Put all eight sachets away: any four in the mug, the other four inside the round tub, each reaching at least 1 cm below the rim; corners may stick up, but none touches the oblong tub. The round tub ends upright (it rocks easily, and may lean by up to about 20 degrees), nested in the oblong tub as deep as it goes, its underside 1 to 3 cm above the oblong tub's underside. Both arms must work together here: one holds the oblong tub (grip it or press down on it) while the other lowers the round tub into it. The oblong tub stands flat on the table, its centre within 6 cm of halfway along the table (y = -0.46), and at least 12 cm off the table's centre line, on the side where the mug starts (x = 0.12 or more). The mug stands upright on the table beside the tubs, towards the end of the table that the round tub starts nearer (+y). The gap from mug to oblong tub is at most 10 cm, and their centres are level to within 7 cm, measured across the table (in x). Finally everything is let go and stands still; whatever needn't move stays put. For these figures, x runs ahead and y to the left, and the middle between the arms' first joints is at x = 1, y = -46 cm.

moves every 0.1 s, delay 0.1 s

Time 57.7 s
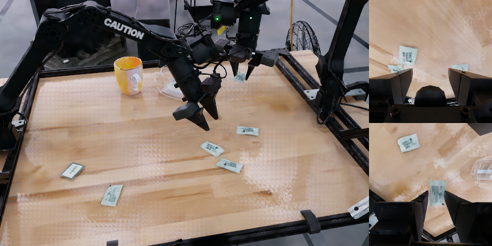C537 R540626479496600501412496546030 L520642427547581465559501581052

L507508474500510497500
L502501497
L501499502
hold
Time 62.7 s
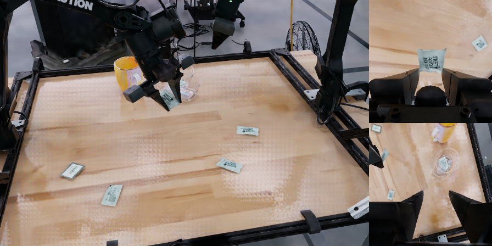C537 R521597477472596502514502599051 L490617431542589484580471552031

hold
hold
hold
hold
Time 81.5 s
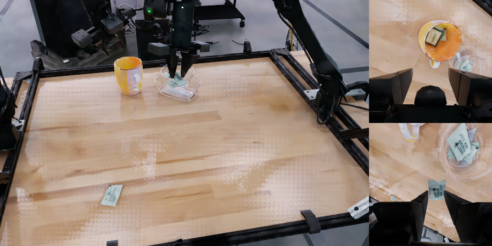C537 R493621481487596476580524555031 L449607484522596516575472560052

R500500547502505502490
R500500518
R500500503
hold
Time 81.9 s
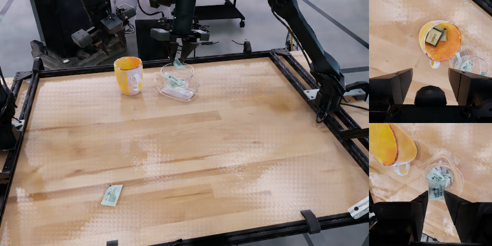C537 R493621492485596479582524552031 L449607484522596516575472560052

hold
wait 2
L505503495499503500500
L518512479495509499500
L534526456488516498500
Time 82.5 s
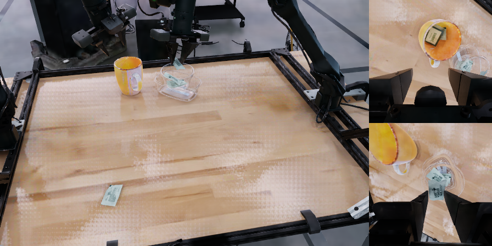C537 R493621492485597479582524552031 L452608481524596513577473558052

L544538431482523498500
L544544410478528498500
L536546392475532499500
L521546381474532502500
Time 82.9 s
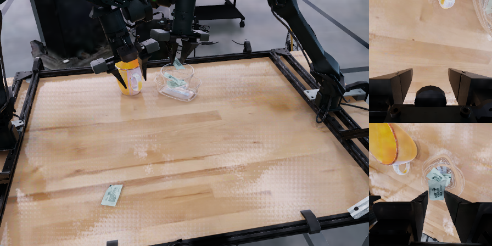C537 R493621492485597479582524552031 L469625447524594476593484533052

L504542378474532504500
L487537385474529506500
L474530399477525507500
L469523417481521507500
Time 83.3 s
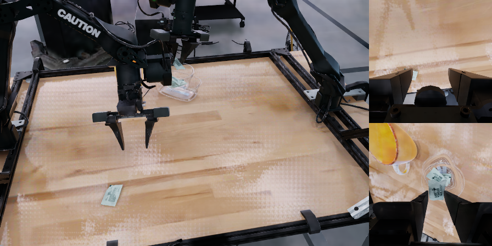C537 R493621492485597479582524552031 L465640401501580439600497496052

L471516440486516506500
L481509465491509504500
R500500499500500500491 L491504486496504502500
L498500498
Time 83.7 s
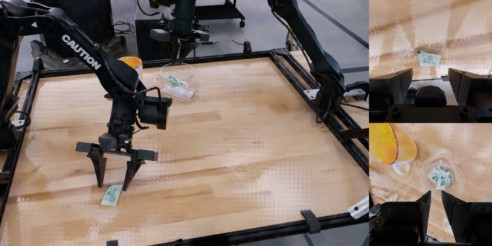C537 R493621492485597479582524552019 L457644385487570430598501482052

hold
hold
hold
hold
R500500500500500500533 L500504499
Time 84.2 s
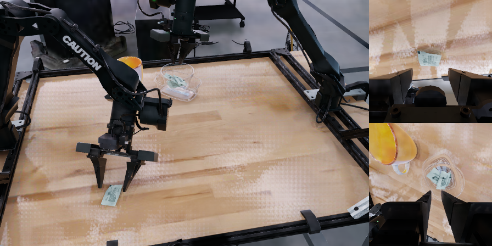C537 R493621492485597479582524552019 L458644385487570430598500482052

R500499501500500500533 L500508499
R500499500500500500522 L498510500
R499499500500500501505 L500509500
L500507500
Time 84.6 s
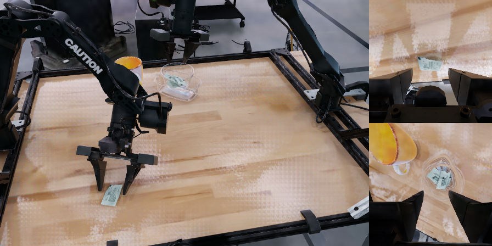C537 R493621492485597479582524552051 L457647385486570430598501482052

L500506500
L500503500500499501466
L499501500500499501466
L499501500500500500478
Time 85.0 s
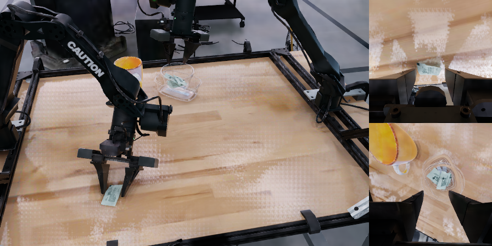C537 R493621492485596479582525552051 L457649385486570430598501482031

L499501500500500500488
R504495499 L499498501500500500488
R509492498502500500500 L499496500500500501488
R511490497503500501500 L500495500
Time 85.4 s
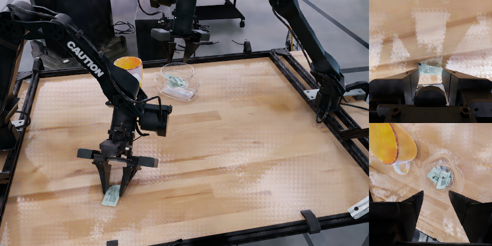C537 R494619492484596479582525552051 L457648385487570429598501482031

R510490497 L501494501
R510491498502500501500 L500493501
R510490497503500502500 L500494500
R511491496 L500495500
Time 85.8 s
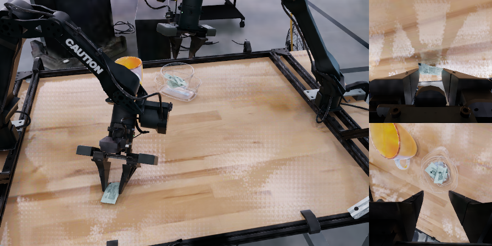C537 R498615491482597482581524553051 L457646385486570429598501482031

R525481494508501504500 L502482503503497498490
R539472491513502508500 L505468507506495497490
R545468490515502509500 L513462520510491496490
R545468491512502509500 L519463530512488495490
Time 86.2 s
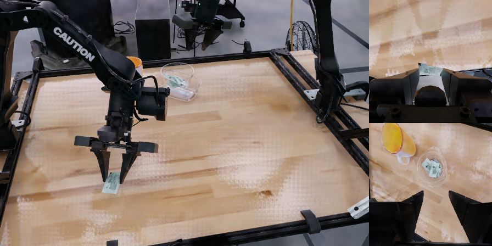C537 R509607488475597495580524555051 L459637387491574433599499487031

R547468492508502505500 L522463538513487495490
R547467493505501504500 L522465542513487496490
R529481495 L513479526508493497490
R510494498 L504493509503497499490
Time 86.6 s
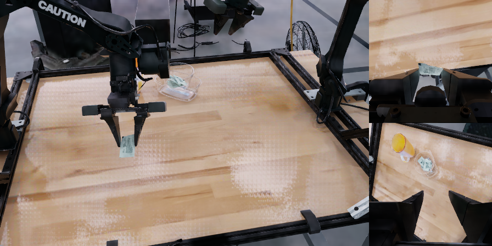C537 R528593484467594505579524556051 L468623403507585447600494503031

hold
hold
hold
hold
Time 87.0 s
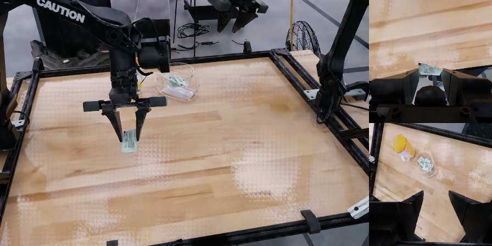C537 R528593484467594505579524556051 L468623402507585447600494503031

L503500507501499499490
L510499526505496499490
L517498554510491498490
L519496581515486498490
L513494601518484499490
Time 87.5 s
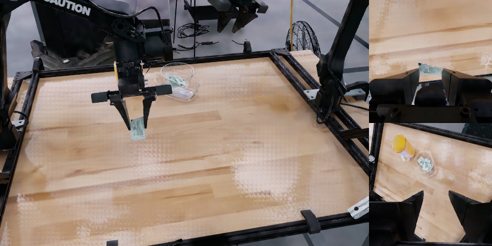C537 R528593484467594505579524556051 L473622421514590459599491514031

L503491615520482501490
L487489620521482504490
L473488618520482506490
L461488607518483508490
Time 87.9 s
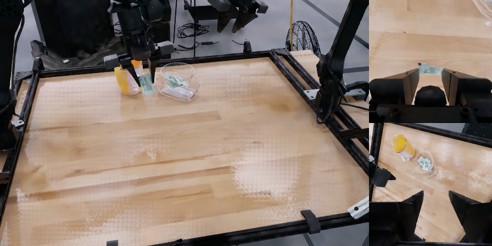C537 R528593484467594505579524556051 L470618468517598489593488535031

L457488589514485508490
L462490565510489507490
L475494538506494505490
L489498514503498502490
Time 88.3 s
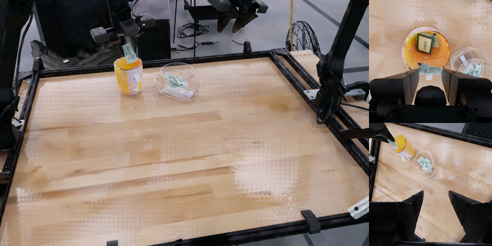C537 R528593484467594505579524556051 L455614496507600506588490547031

L498500503
hold
hold
hold
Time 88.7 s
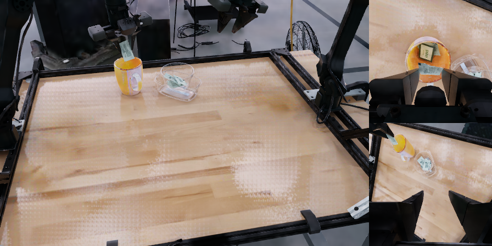C537 R528593484467594505579524556051 L454614496507599507588490547031

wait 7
L501505500
L501511500
L500510500
L500510501
L500512500
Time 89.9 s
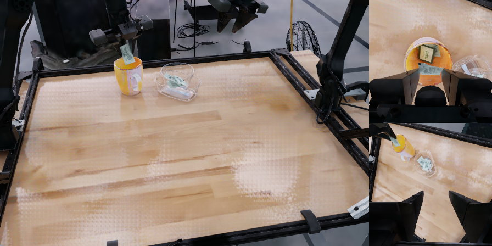C537 R528593484467594505579524556051 L454617496507599507588490547031

L500510499
L500510500
L500512501
L500510500
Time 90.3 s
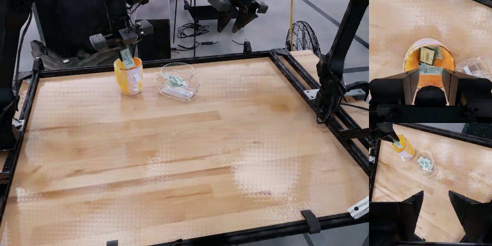C537 R528593484467594505579524556051 L454622497507599507588490547031

L500511500
L500514500
L500509500
L500504500500500500514
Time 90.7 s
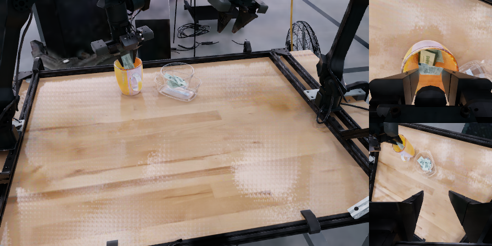C537 R528593484467594505579524556051 L454626497507599507588490547031

L500501500499500500512
L500500500500500501509
hold
hold
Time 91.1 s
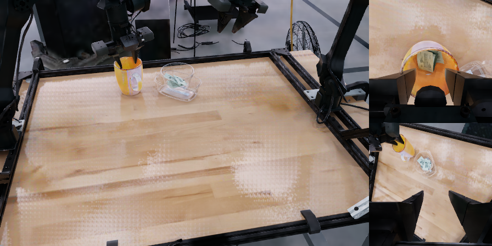C537 R528593484467594505579524556051 L455626497507599507588490547041

hold
L499497500
L499493500
L500487499
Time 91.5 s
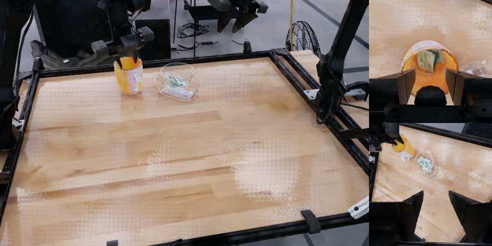C537 R528593484467594505579524556051 L454625497507600507588491547041

L500481499
L497472496500496498500
L493466494500492497500
L483463484501487496500
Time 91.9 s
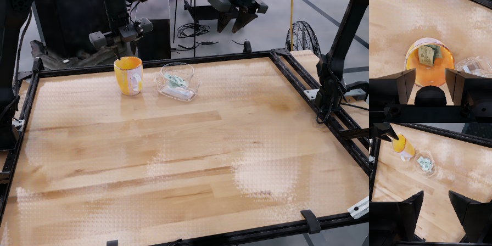C537 R528593484467594505579524556051 L454617496508599508586490550041

L475464476501484495500
L482479483501489497500
L495493494500497499500
hold
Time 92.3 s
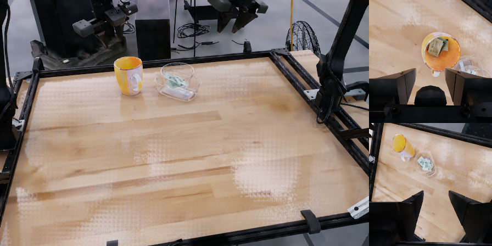C537 R528593484467594505579524556051 L447605490511599511576484563041

hold
hold
hold
hold
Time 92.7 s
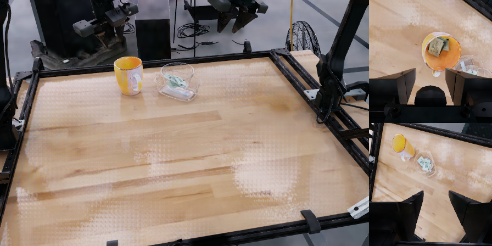C537 R528593484467594505579524556051 L447606490511599511577485562041

hold
hold
hold
hold
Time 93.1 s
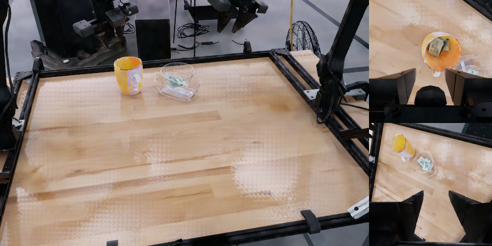C537 R528593484467594505579524556051 L447606490511599511577485562041

hold
hold
hold
hold
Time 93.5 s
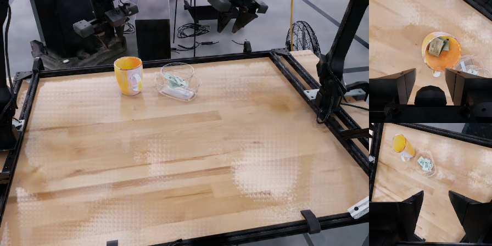C537 R528593484467594505579524556051 L447606490511599511577485562041

hold
hold
hold
hold
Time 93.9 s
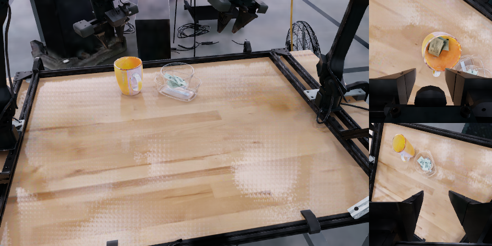C537 R528593484467594505579524556051 L447606490511599511577485562041

done
